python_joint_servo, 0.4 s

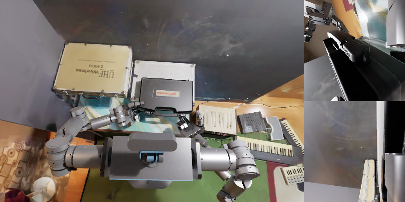R joints 65 -86 51 94 -29 -30 22, 326 -270 284, 74 28 61, -9 -86 51, 162, tips -101 3 163, -215 -172 114, -196 -199 115, -51 -80 44, -35 -101 42. L joints -129 -88 -10 70 -15 -65 2, 386 71 212, 31 -94 15, -22 -23 -95, 84, tips -105 24 157, -150 133 141, -122 147 143, -47 84 41, -28 104 41. Camera -13 3 1482, 34 0 -94, 2 -100 1
right.servo_j([1.141, -1.499, 0.882, 1.640, -0.506, -0.519, 0.388])
right.gripper.move(0.162)
right.move_thumb(-0.101, 0.003, 0.163)
right.move_index(-0.215, -0.172, 0.114)
right.move_middle(-0.196, -0.199, 0.115)
right.move_ring(-0.051, -0.080, 0.044)
right.move_little(-0.035, -0.101, 0.042)
left.servo_j([-2.250, -1.528, -0.183, 1.221, -0.268, -1.137, 0.037])
left.gripper.move(0.084)
left.move_thumb(-0.105, 0.024, 0.157)
left.move_index(-0.150, 0.133, 0.141)
left.move_middle(-0.122, 0.147, 0.143)
left.move_ring(-0.047, 0.084, 0.041)
left.move_little(-0.028, 0.104, 0.041)

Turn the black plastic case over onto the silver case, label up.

right.servo_j([1.120, -1.516, 0.901, 1.607, -0.534, -0.477, 0.391])
right.move_index(-0.215, -0.172, 0.115)
right.move_middle(-0.195, -0.199, 0.115)
right.move_ring(-0.051, -0.080, 0.043)
right.move_little(-0.035, -0.101, 0.041)
left.servo_j([-2.271, -1.510, -0.177, 1.290, -0.289, -1.194, 0.039])
left.gripper.move(0.109)
left.move_thumb(-0.106, 0.031, 0.155)
left.move_index(-0.164, 0.148, 0.143)
left.move_middle(-0.140, 0.169, 0.144)
